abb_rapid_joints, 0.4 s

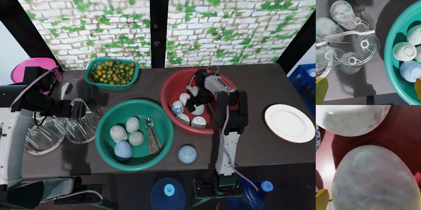R joints 2 123 96 -61 -1 -24, 417 -287 40, 3 4 -100, 45 -89 -2, 91. L joints -3 75 96 -88 3 3, 256 291 299, 40 -6 -91, -11 -99 2, 94. Camera -125 -46 865, 57 -1 -82, -4 -100 -1
T_ROB_R: MoveAbsJ [2.4,123.0,95.7,-60.9,-1.5,-24.2], vmax, fine, tool0;
T_ROB_R: g_MoveTo 91.4;
T_ROB_L: MoveAbsJ [-2.7,74.9,96.5,-87.6,2.6,3.0], vmax, fine, tool0;
T_ROB_L: g_MoveTo 94.0;

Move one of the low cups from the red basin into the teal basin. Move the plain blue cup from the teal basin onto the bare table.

T_ROB_R: MoveAbsJ [3.0,121.3,111.6,-73.4,-1.5,-22.7], vmax, fine, tool0;
T_ROB_R: g_MoveTo 91.8;
T_ROB_L: MoveAbsJ [-36.2,78.1,96.6,-91.5,-2.6,-22.0], vmax, fine, tool0;
